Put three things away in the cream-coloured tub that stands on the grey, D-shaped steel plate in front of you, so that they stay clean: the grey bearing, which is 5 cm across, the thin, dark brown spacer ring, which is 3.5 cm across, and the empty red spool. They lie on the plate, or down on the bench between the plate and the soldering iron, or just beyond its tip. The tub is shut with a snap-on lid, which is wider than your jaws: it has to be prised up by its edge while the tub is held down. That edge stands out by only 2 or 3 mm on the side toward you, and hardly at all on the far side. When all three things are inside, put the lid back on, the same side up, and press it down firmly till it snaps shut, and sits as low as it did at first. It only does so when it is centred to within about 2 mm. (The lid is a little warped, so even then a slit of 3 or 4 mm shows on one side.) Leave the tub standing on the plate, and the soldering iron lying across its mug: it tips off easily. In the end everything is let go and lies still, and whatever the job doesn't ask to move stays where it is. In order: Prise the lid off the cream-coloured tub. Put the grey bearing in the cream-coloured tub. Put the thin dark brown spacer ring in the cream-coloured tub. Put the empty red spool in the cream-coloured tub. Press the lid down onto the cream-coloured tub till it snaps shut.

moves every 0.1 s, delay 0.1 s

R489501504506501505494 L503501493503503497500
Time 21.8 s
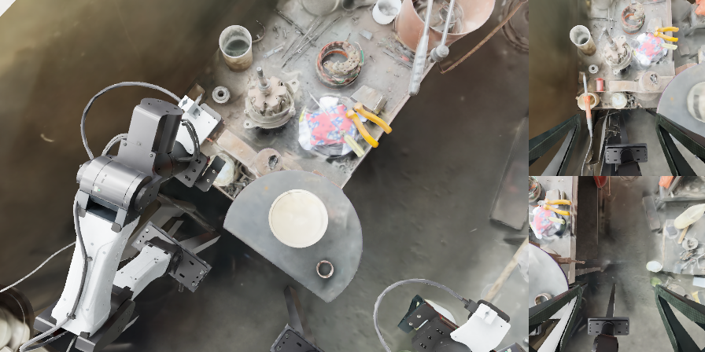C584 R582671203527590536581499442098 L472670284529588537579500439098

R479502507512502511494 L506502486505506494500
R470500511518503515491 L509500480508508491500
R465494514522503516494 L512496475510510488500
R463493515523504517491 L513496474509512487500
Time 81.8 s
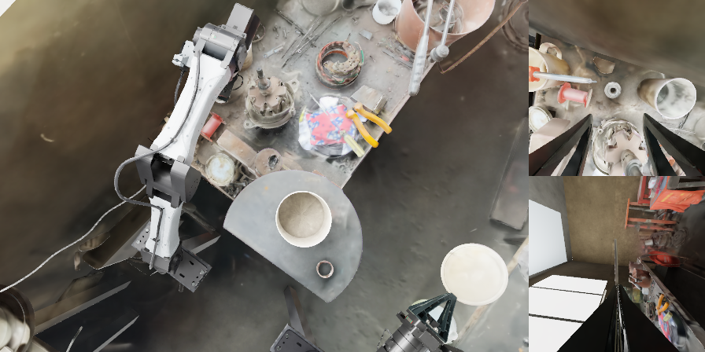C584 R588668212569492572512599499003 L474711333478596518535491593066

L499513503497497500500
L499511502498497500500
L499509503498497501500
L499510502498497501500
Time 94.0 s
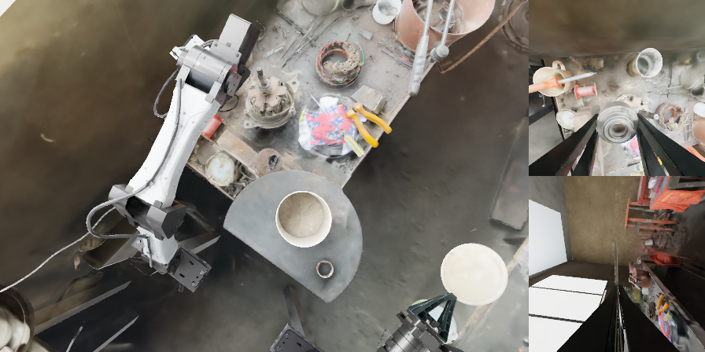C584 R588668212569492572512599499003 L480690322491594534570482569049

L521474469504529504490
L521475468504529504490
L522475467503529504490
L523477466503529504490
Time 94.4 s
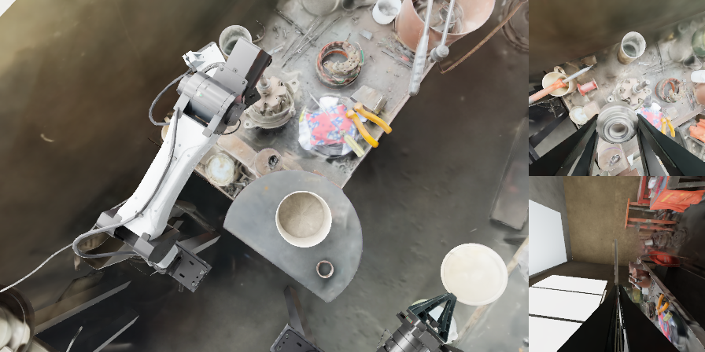C584 R588668212569492572512599499003 L486681311498592540587482546049

L523478467503529504490
L524480467503529504490
L524481467503529504490
L525482467503529503490
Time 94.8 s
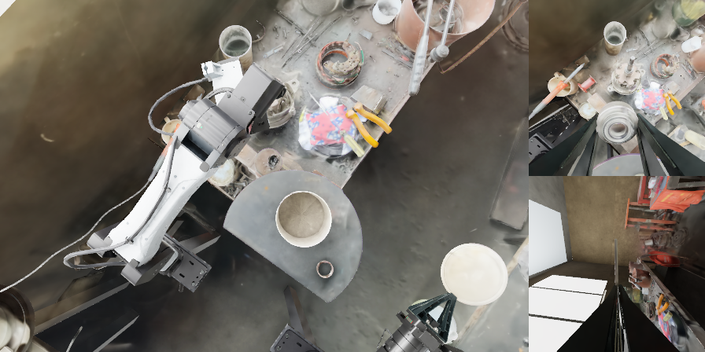C584 R588668212569492572512599499003 L492674301505590542597486519049

L525482467503529502490
L524482467503529502490
L525482466503530501490
L525483466504530501490
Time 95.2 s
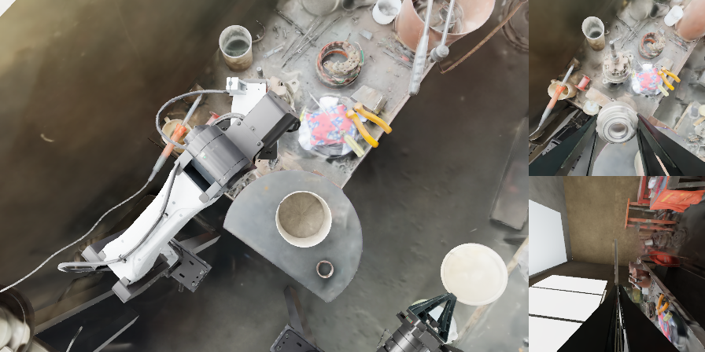C584 R588668212569492572512599499003 L498670290512590542599491491049

L526482466504530500490
L525484465504529501490
L525486465504529501490
L526487465504529500490
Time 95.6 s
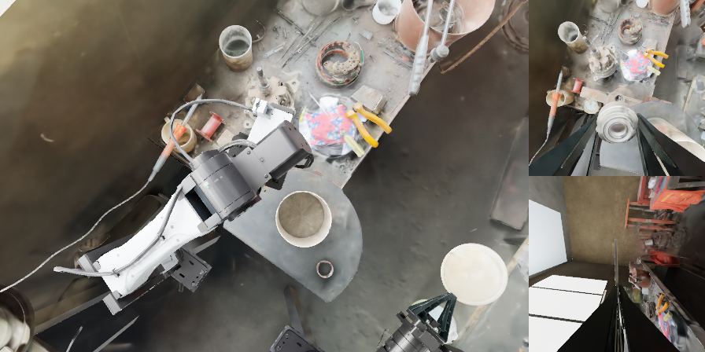C584 R588668212569492572512599499003 L505667279520590539593496462049

L525487465503529500490
L524488464503529500490
L524489464503529500490
L525490464503529500490
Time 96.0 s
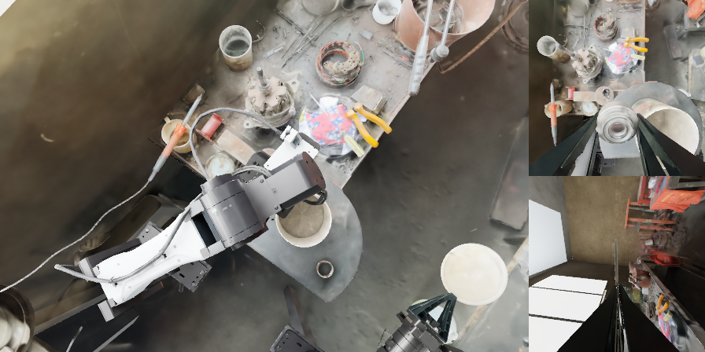C584 R588668212569492572512599499003 L511666269527590535578501438049

L524489464503529500490
L523490466503528500490
L522492469502525500490
L520494474501522500490
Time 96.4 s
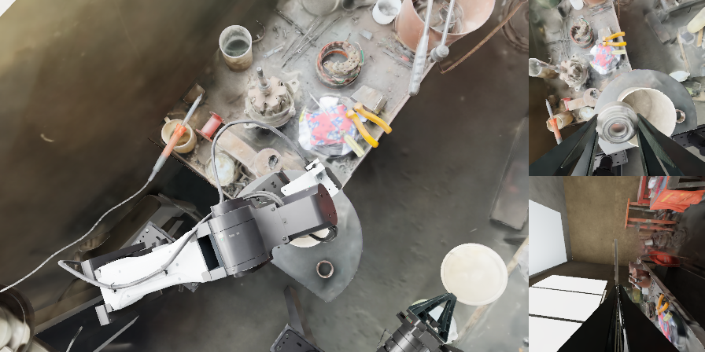C584 R588668212569492572512599499003 L517664258534589530559505419049

L517496482500515500490
L517499485500513500490
L517501486499512500490
L518502486499512500490
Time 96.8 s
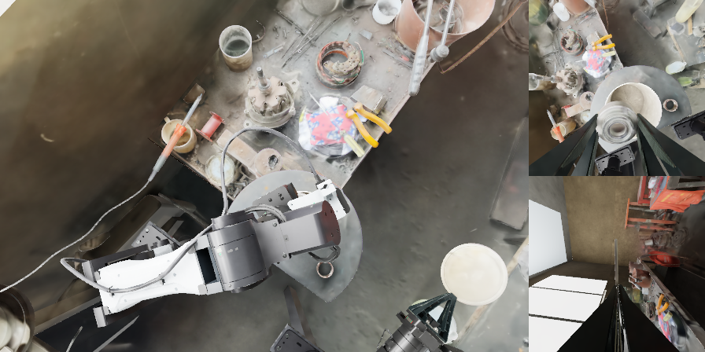C584 R588668212569492572512599499003 L519662253537589527546508412049

L518501486499511500490
L518501486499510500490
L517501486498510500490
L516501487498510500490
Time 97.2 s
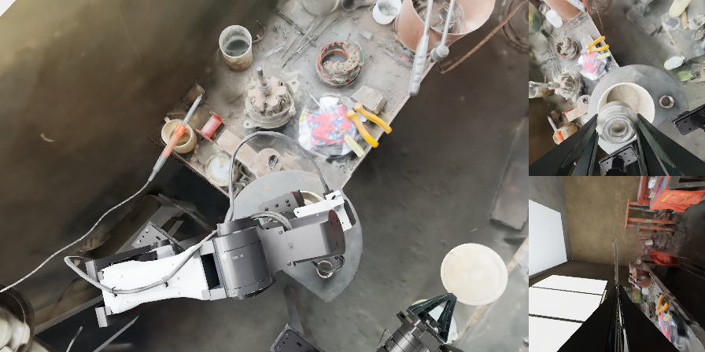C584 R588668212569492572512599499003 L521662250538589525539509408049

L515501489498508500490
L513502490498506500490
L512502492498505500490
L512502493498504499490
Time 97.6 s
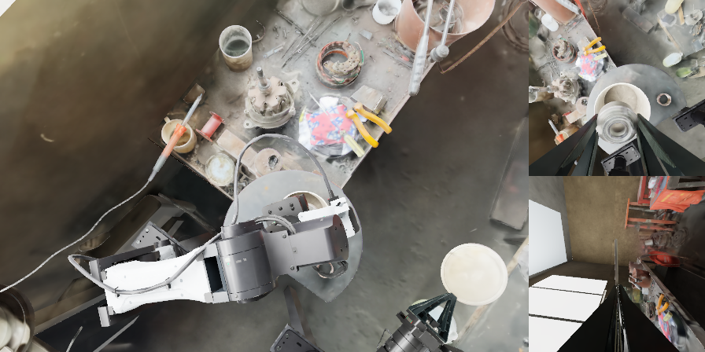C584 R588668212569492572512599499003 L522662249538589524535510407049

L512502494497504499490
L512502494497504499490
L510502495498503499490
L507501496
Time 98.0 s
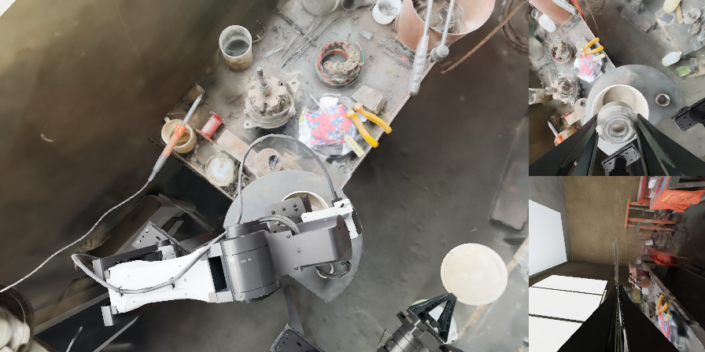C584 R588668212569492572512599499003 L523662248538590523533510406049

L504499498
L502499500
hold
hold
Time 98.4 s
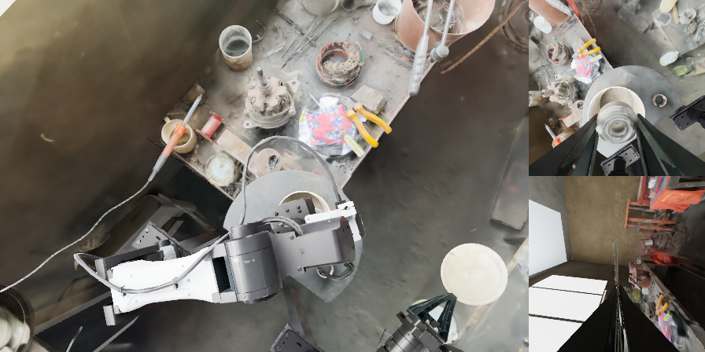C584 R588668212569492572512599499003 L524662247539589521531508405049

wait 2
L500515502498499506490
L500530504497499511490
L499541505496500515490
L497544504495500517490
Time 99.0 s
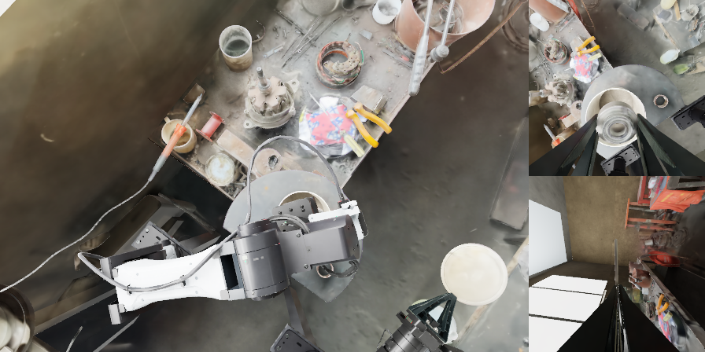C584 R588668212569492572512599499003 L525666247536591520531509405049

L496538504496500514490
L495532504496499512490
L494527504497499510490
L494524504497499509490
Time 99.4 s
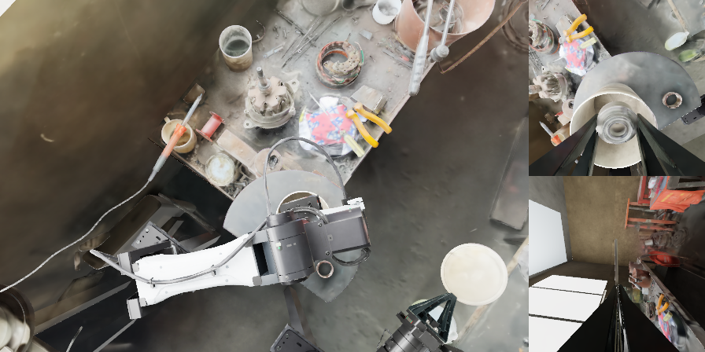C584 R588668212569492572512599499003 L526676248524596516529509405049

L494522504497499508490
L495518503498499507490
L495516503498499506490
L495517502498499506490
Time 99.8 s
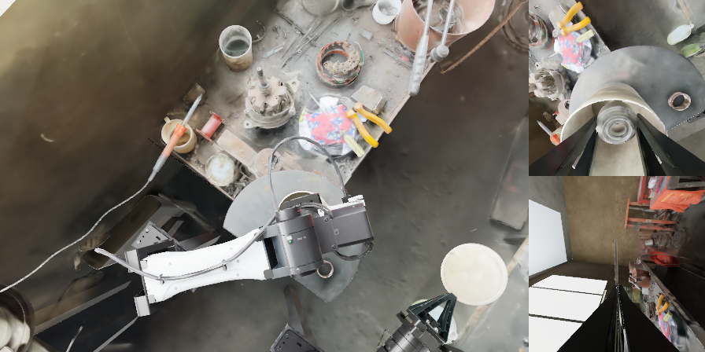C584 R588668212569492572512599499003 L526680248520597515529509405049

L494518503498499506490
L494519503498499507490
L494517503498499507490
L494514502498499506490
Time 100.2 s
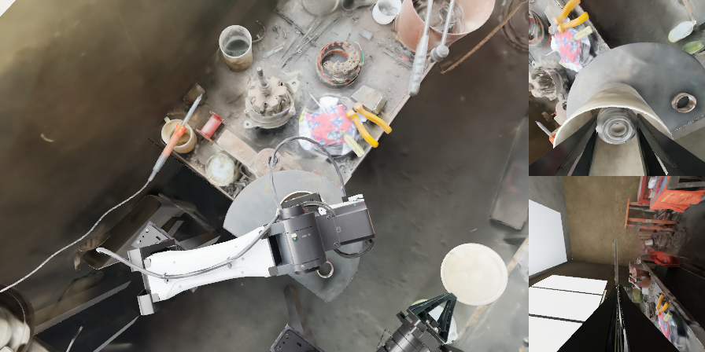C584 R588668212569492572512599499003 L526682249517597514528509405049

L494513501499499505490
L494511501499499505490
L494511501499499504490
L494510501499499504490
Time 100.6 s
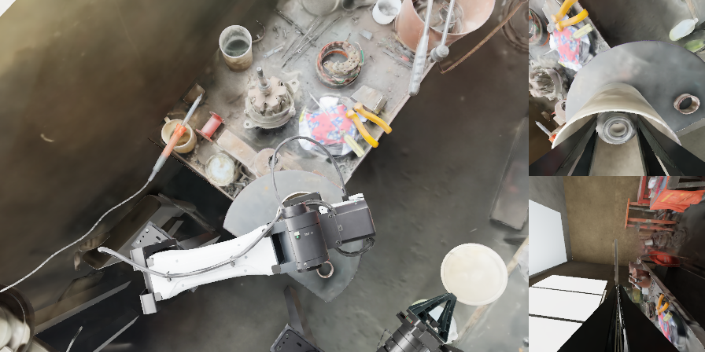C584 R588668212569492572512599499003 L526683249516598514528509405049

L495508501499499503490
L497503501
L498501501
hold
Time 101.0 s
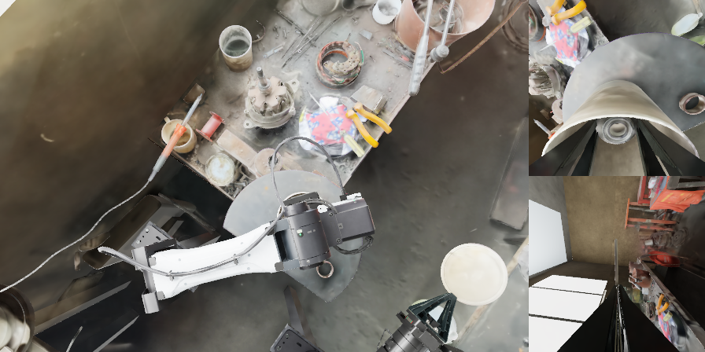C584 R588668212569492572512599499003 L525686249513598513528509405049

hold
L499500500500499500514
L499500500500499500507
hold
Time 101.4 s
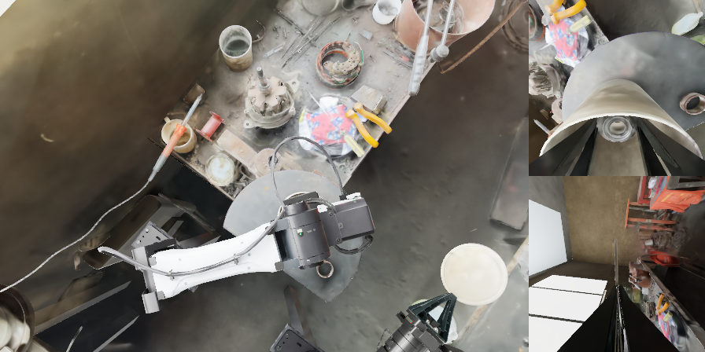C584 R588668212569492572512599499003 L524685249513598513529509405053

hold
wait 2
L500484498502500495500
L500466497503500489500
L500448495505500483500
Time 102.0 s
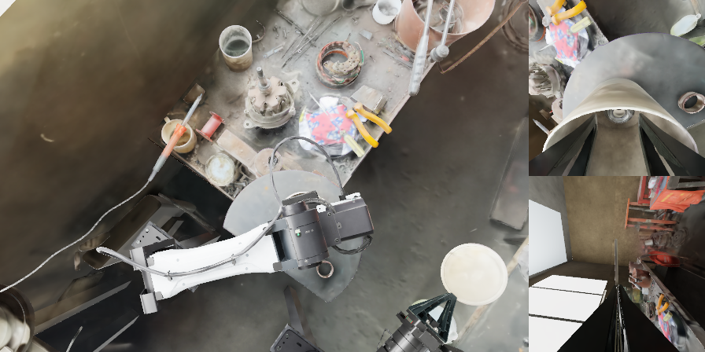C584 R588668212569492572512599499003 L524685249514598513529509405055

L499433494507500477500
L499434486506499477500
L501442478504499480500
L507464468500499486484
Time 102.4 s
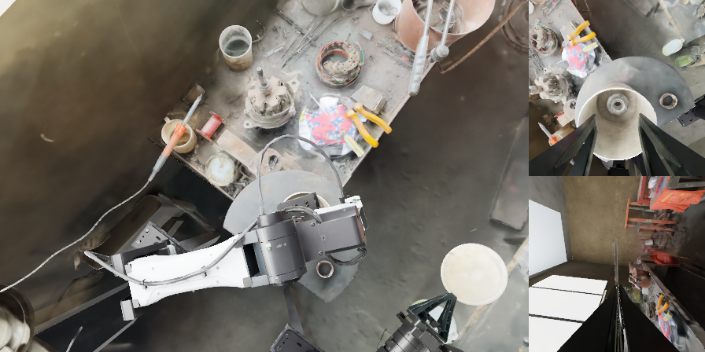C584 R588668212569492572512599499003 L526671247531593517531507405055

L511483464497497492484
L513491463495496494493
L515494463494495495488
L518499463493495496488
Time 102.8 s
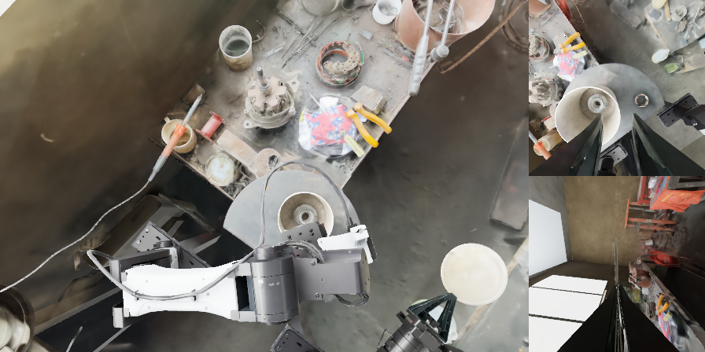C584 R588668212569492572512599499003 L529667235538591513531501405037

L518501464493495497494
L516508468494495500493
L515511472495495501494
L512511478496496501500
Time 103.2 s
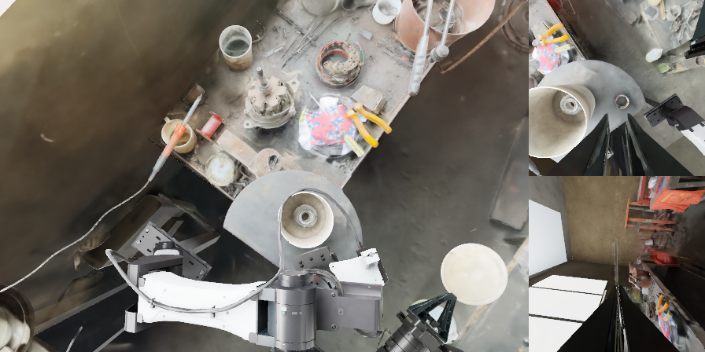C584 R588668212569492572512599499003 L534671223535593509534496406023

L508512486497497503500
L503513492499498504500
L502515495499500506500
L500515495500501506500
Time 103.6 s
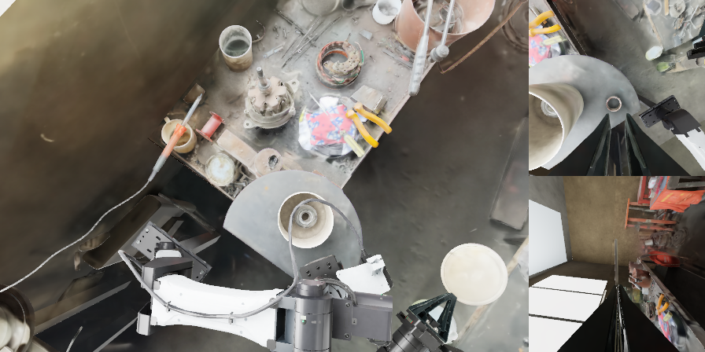C584 R588668212569492572512599499003 L536676220532595508538495408022

L500513495500501505500
L499511495500501505500
L499510495500501504500
L499510495500501504500
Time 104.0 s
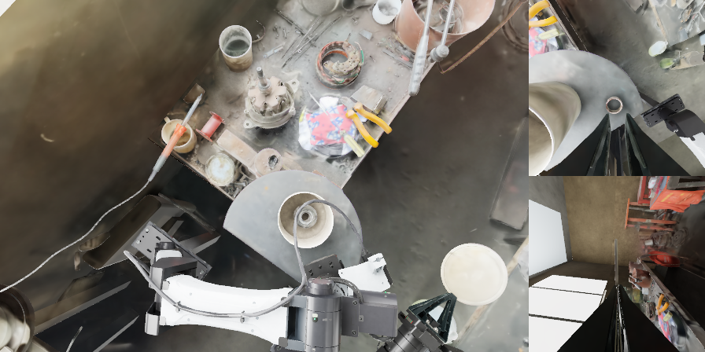C584 R588668212569492572512599499003 L536680220527596508538497408022

L499510495500501504500
L500508495500501503500
L500505494500501503500
L500503494
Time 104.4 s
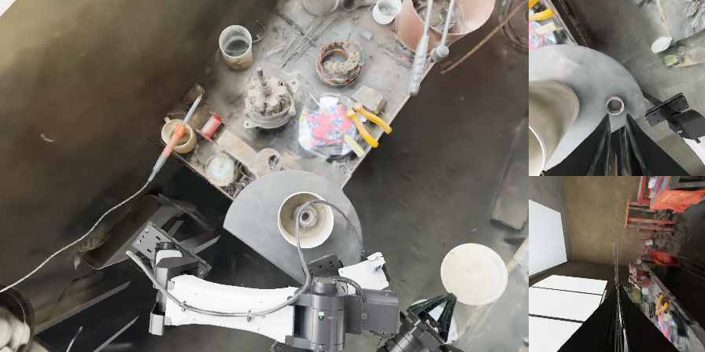C584 R588668212569492572512599499003 L536682220523597508539499408022

L500501495
L500498495
L500498495
L500498496
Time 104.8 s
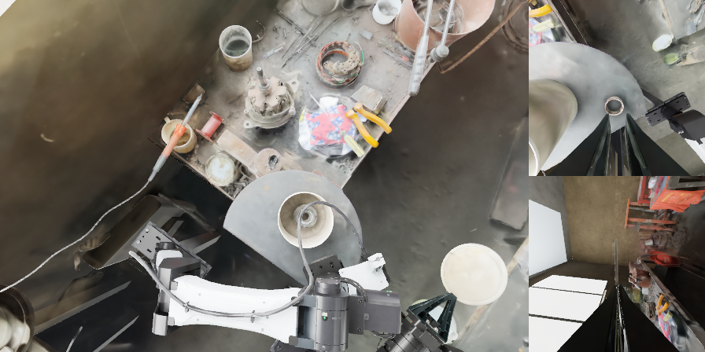C584 R588668212569492572512599499003 L536684219521597508539499408022

L502497498
L502496499
L501497500
hold
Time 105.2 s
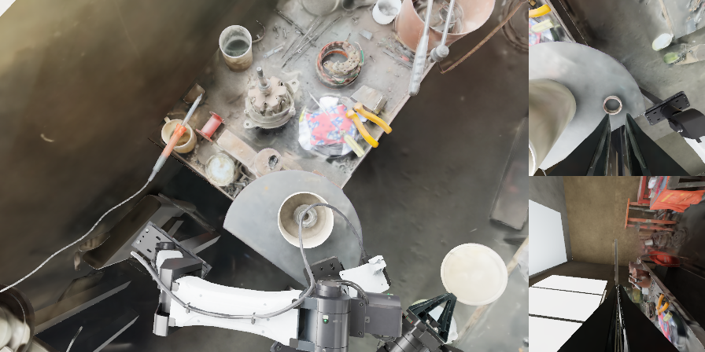C584 R588668212569492572512599499003 L536683219521597508538499408022

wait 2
L500510498500501504500
L500519496500501507500
L500525495500500509500
L500520496500500508500
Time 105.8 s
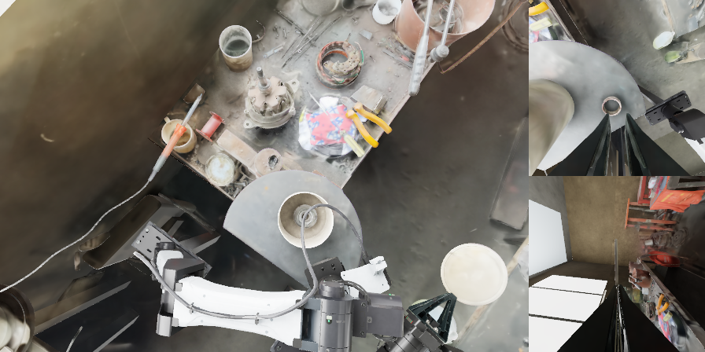C584 R588668212569492572512599499003 L537685218519598508538500407022

L497519499500500507500
L497518500500500505500
L497518500500500505500
L498516500499500504500
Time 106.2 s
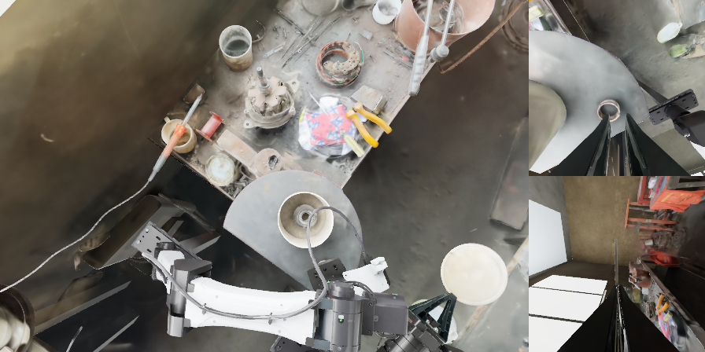C584 R588668212569492572512599499003 L536690217513599508537503407022

L498514500499500503500
L498516500500500504500
L498515501500500504500
L498514501500500503500
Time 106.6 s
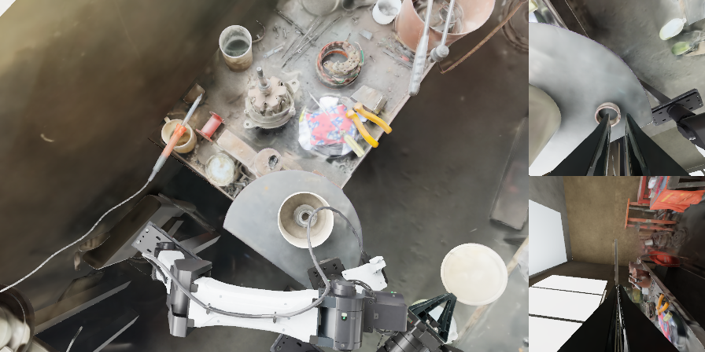C584 R588668212569492572512599499003 L536693217511599508537504407022

L498513501500500503500
L498510501
L498507501
L499507501
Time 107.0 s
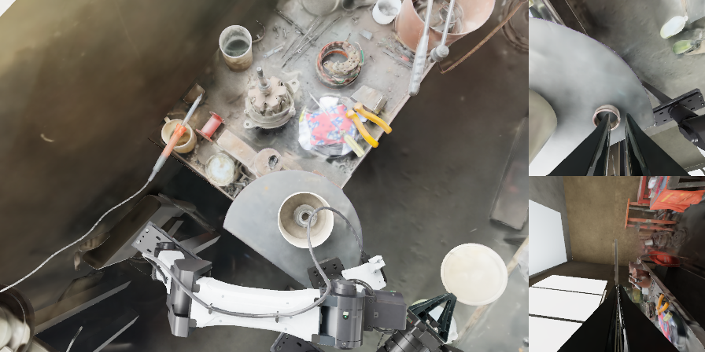C584 R588668212569492572512599499003 L536695217510599508537504407022

L499507501
L498507501
L499506501
L499504500
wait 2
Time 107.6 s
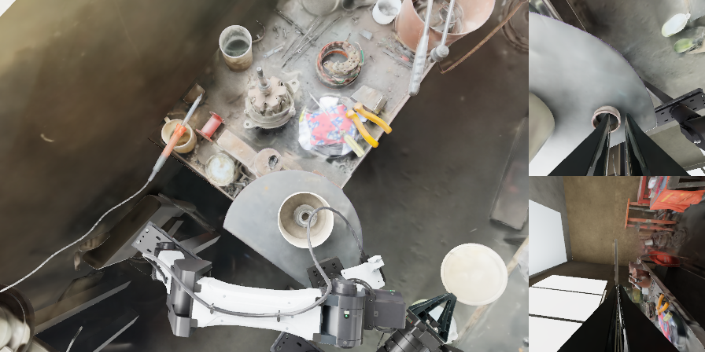C584 R588668212569492572512599499003 L536696217509599508537504407022

hold
hold
hold
L500500500500500500478
L500500500500500500478
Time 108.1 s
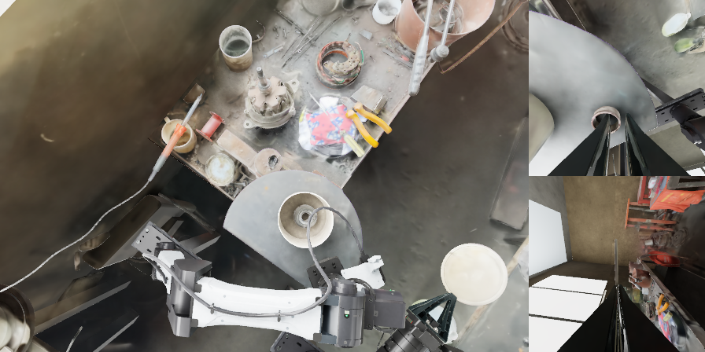C584 R588668212569492572512599499003 L536696217509599508537504407014

L500500500500500500494
L500500500500500500495
L500500500500500500495
L500487502500500497495
L499473503500500495495
L498453508501500487495
L499437513503501479495
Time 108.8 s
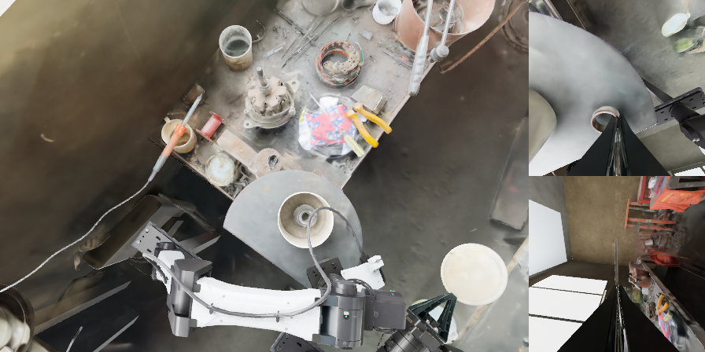C584 R588668212569492572512599499003 L536694217509599508537504407006

L495427521504501474495
L492415527506501469495
L492432523505501476495
L488442527507502481495
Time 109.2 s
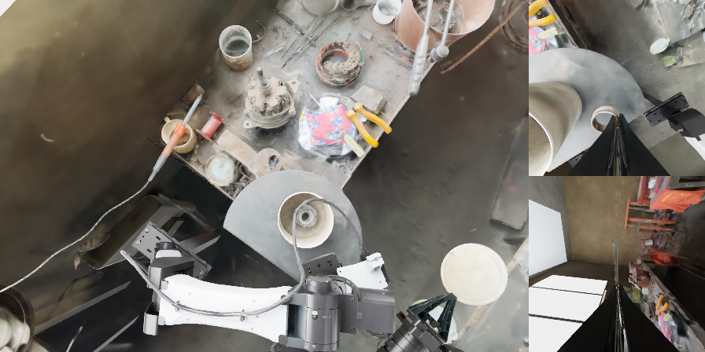C584 R588668212569492572512599499003 L535678221529595509537497407006

L487451533508502485495
L483459542510503489495
L479463545511504492495
L477468542511505494495
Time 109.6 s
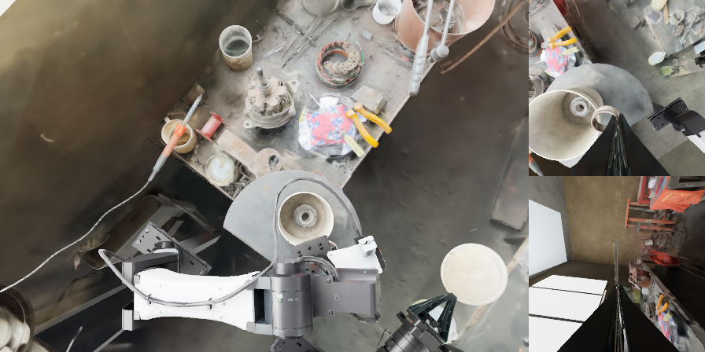C584 R588668212569492572512599499003 L533669232538592513536498407006

L478478538510505498495
L478485535509505501495
L482495525505505504495
L486503516503504506495
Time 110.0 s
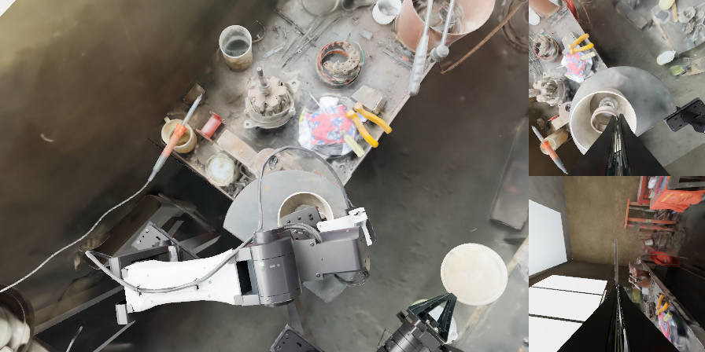C584 R588668212569492572512599499003 L528667244536591518533505406006

L491510509500503507495
L494518508499502509495
L495525508498501511495
L495527507497501511495
